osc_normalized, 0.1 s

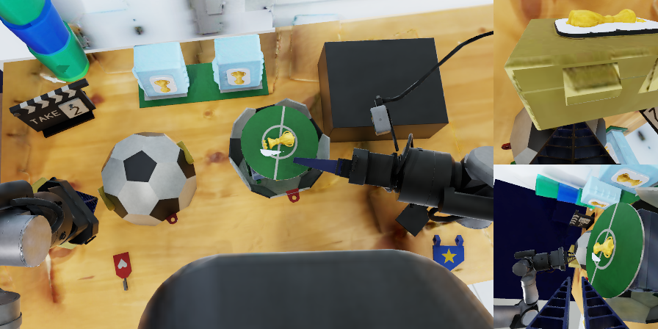R 336 -95 170, 29 94 -15, 22 -22 -95, 17. L 300 289 56, 32 -9 -94, 78 59 21, 0. Camera 139 2 888, 26 -1 -97, -4 -100 0

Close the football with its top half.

[0.045, 0.103, 0.005, -0.108, -0.099, 0.111, 0.65, 0.000, 0.000, 0.000, 0.000, 0.000, 0.000, 1.00]
